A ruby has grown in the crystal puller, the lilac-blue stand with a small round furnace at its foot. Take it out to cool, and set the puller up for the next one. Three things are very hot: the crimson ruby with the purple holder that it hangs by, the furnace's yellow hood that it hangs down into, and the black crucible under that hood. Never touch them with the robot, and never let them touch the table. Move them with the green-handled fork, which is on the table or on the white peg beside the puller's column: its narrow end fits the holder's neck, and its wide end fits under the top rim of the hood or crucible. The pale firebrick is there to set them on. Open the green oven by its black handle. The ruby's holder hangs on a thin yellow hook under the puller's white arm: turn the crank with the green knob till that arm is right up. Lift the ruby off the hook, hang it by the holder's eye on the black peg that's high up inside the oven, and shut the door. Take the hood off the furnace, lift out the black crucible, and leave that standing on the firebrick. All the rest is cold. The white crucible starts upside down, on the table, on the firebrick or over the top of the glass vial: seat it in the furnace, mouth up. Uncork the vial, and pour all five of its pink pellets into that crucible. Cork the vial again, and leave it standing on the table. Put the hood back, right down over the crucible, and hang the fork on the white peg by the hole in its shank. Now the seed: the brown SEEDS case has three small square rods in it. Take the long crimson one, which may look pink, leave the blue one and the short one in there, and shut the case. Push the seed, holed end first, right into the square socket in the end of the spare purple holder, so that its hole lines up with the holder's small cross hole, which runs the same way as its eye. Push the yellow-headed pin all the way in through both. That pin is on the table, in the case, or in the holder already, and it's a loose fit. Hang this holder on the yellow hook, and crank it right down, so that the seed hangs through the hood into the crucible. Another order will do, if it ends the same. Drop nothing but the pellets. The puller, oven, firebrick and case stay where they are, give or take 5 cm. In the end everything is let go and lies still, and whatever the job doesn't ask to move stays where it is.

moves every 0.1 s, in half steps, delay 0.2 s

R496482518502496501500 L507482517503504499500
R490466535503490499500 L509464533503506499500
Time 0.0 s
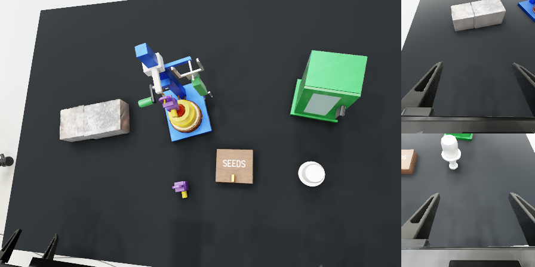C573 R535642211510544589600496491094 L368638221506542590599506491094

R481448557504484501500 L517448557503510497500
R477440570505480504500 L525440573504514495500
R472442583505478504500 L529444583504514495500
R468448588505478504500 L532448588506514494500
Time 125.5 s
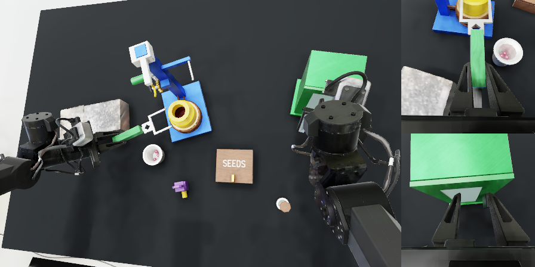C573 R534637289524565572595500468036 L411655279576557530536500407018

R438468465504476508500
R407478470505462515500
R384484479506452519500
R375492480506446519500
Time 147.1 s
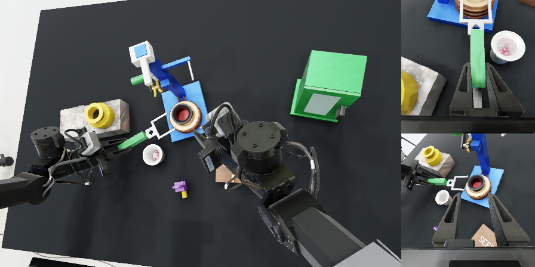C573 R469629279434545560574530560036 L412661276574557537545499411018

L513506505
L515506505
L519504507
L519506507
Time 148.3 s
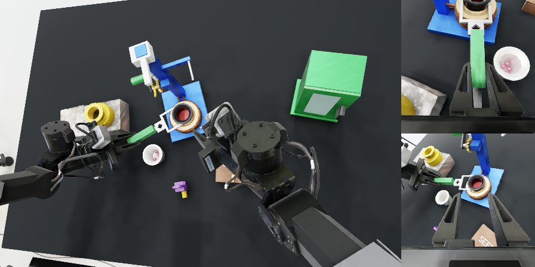C573 R469629279434545560574530560036 L419661280574556538545500411018

L518504504
L515506505
L516506504
L518506504
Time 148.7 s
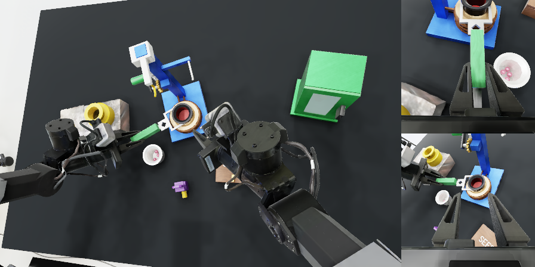C573 R469629279434545560574530560036 L421661281574556537545500411018

L518504504
L515506505
L515506505
L510506502
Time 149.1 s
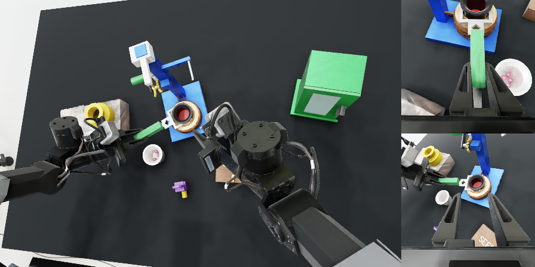C573 R469629279434545560574530560036 L424661282574556537545500411018

L504506499
L503506499
L503506499
L503506499
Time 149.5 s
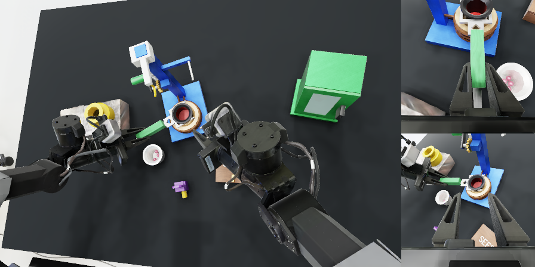C573 R469629279434545560574530560036 L425661283574556537545500411018

L503506499
L503504499
L503502499
hold
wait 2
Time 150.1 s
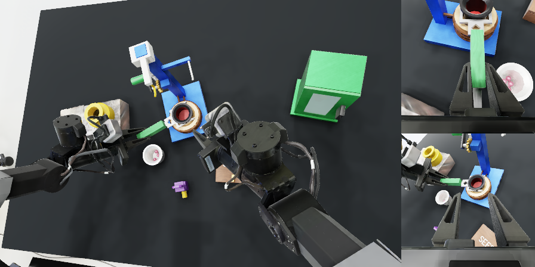C573 R469629279434545560574530560036 L425662282574557537545499411018

hold
R479520493502492494540 L500494500502500501490
R457540482504486489540 L500488500
R461538484501488492527 L500488500
R458544481501486492508 L501484503
R451546482506484489500 L501480503
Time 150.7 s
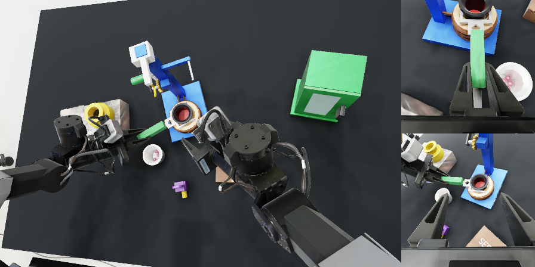C573 R465632277432546558572526564072 L425662282574557536545499411018

R441554476504482489500 L500478500
R458544481499488491500 L499482502
R457542482501486492500 L499480502
R449542483506484489500 L501474503
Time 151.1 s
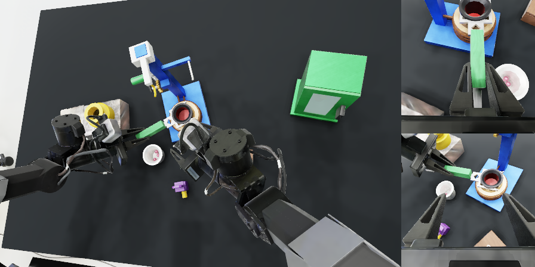C573 R456640274430548553567519572076 L425660282573558536545499411018

R439550480507482488500 L501468504
R438554478505482487500 L501462504
R440552478504482489500 L499460502
R452542480503484491500 L499464502
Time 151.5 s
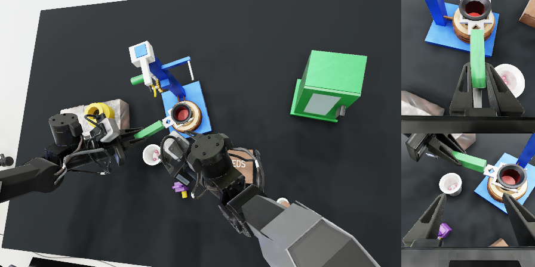C573 R447648271429552547560510579076 L425658282573559536545499411018

R456540482503486491500 L486460486505498498490
R455540484503486491500 L472456471504494499490
R461534484503488492500 L457452459504490499490
R473530486500492494500 L449452458505490498490
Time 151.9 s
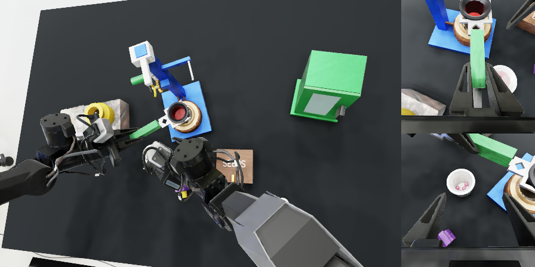C573 R438655268428555542552503586076 L424653280573558537546499411018

R482520491501494496500 L453456466508490496490
R487510495 L450460469507488498490
R491508497 L442462466507486498490
R492504497 L443464471507486498490
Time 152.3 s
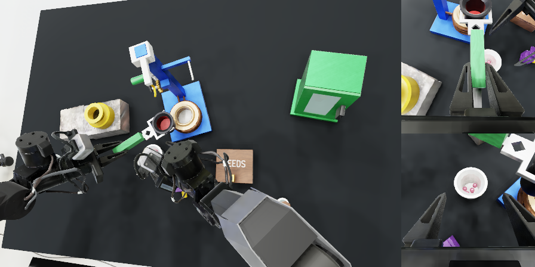C573 R434660266428557538547501588076 L415648271570559541551498414018

R494502500 L440466472506484500490
R496500499 L436470472504484499490
L439472474504484499490
L434478478504482499490
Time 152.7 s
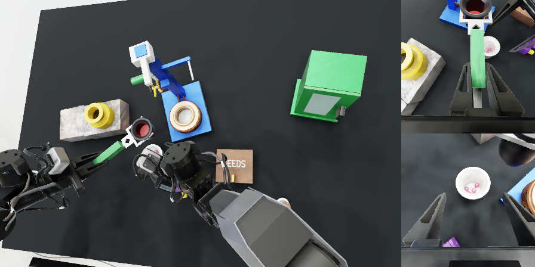C573 R433661266428558538547500588076 L404644265566558547559498419018

L429480479504482499490
L430484481504480501490
L430488487505480504490
L425490490505478504490
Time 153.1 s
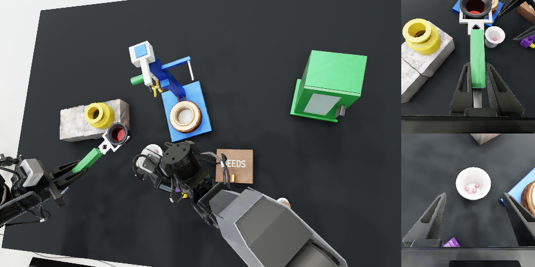C573 R433661265428557538547500588076 L392641260562557554568497426018

L429494491503480503490
L428500499503478503490
L424506504501476503490
L428508506501478503490
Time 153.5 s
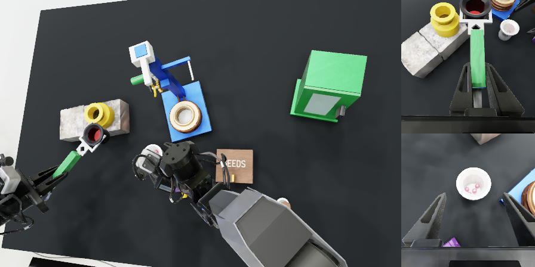C573 R433661265428557538547500588076 L379640258554557562576498436018

L429516513500478500490
L431520520502480501490
L441522517499482502490
L455524518498486499490
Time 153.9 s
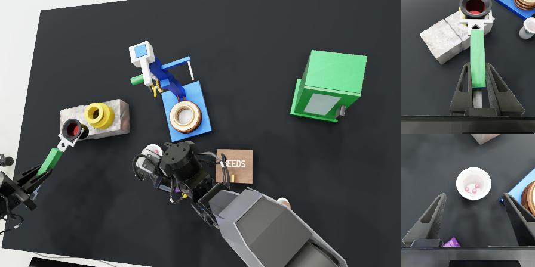C573 R433661265428557538547500588076 L366641260544556570585500447018

L467520520500490500490
L472520518499492502490
L481514512499494502490
L489508513
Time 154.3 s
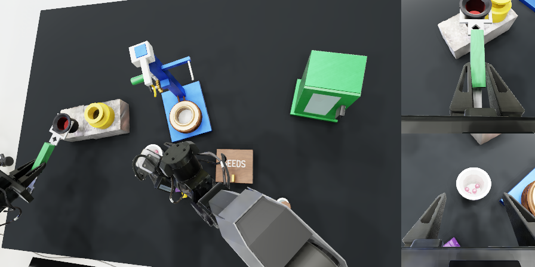C573 R433661265428557538547500588076 L358645264537557573589499455018

L492506516504498501490
L494504517
L495506513
L497506509500498500490
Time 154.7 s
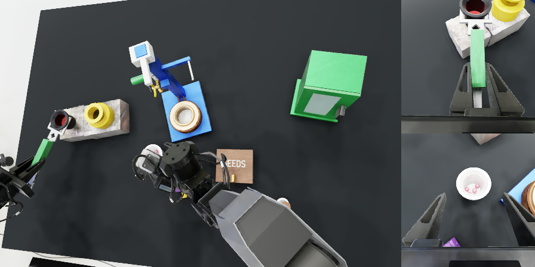C573 R433661265428557538547500588076 L355647267534557575591500458018

L496504511
L498502512
L497500509
L498498506
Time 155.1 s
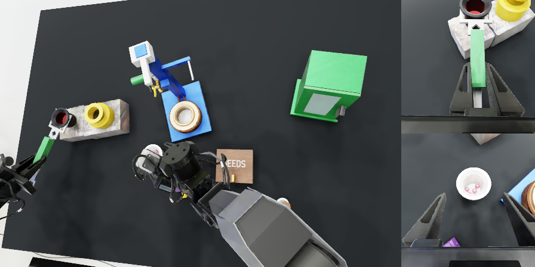C573 R433661265428557538547500588076 L354649268533557575591499460018

L499496504
L501496503
L501496503
L499496502
hold
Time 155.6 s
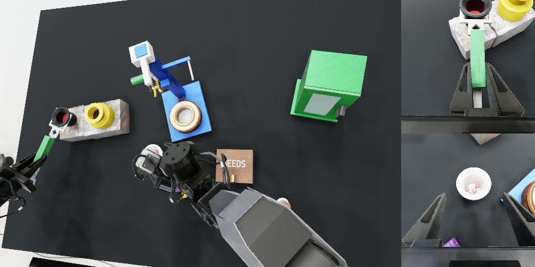C573 R433661265428557538547500588076 L354649269533557575591499459018

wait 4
L499508496
L498516489500498500490
L498522487
L498524489
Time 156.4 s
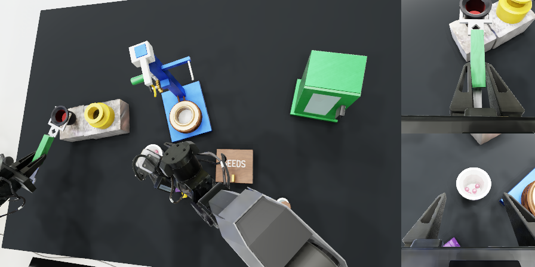C573 R433661265428557538547500588076 L354649269534556576591501459018

R497502503 L498520495
R494504504 L498520499
R485512507 L498518499
R477518511 L501518496
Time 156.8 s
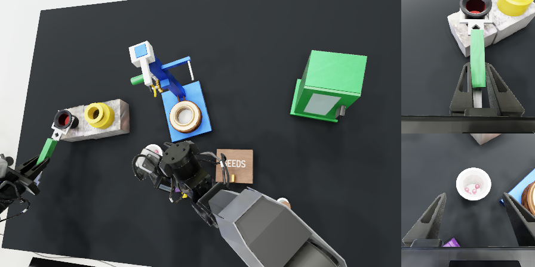C573 R432661266428557538547500588076 L354652268533556576591501459018

R473524511 L500512494
R473526511 L499508491
R480522510 L494504487
R485518507 L493502485
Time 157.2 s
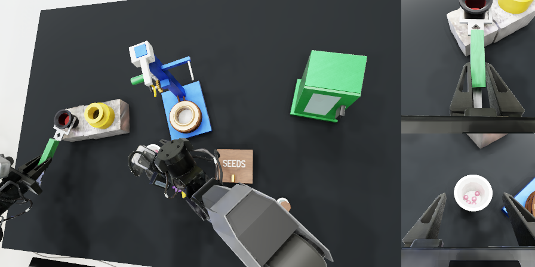C573 R428664268427557539547500588076 L354654268533556576591501459018

R490508503 L492502482
R496504501 L490502481
L490502481
L490502481
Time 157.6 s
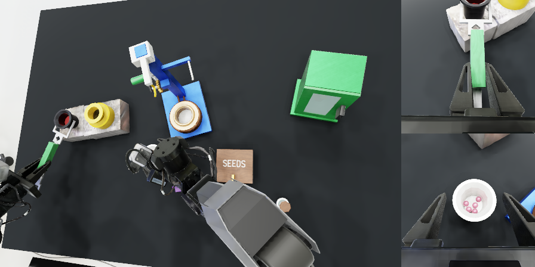C573 R425666269428557538547500588076 L353655265534556575591500459018

L489502479
L487502476
L485504471
L486504469
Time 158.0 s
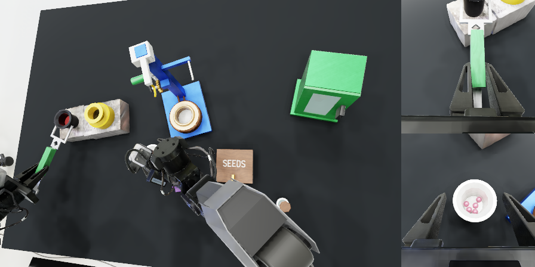C573 R425666269427557538547500588076 L351655262534556575591500459018

L486504474
L489504483
L491504484
L493504483
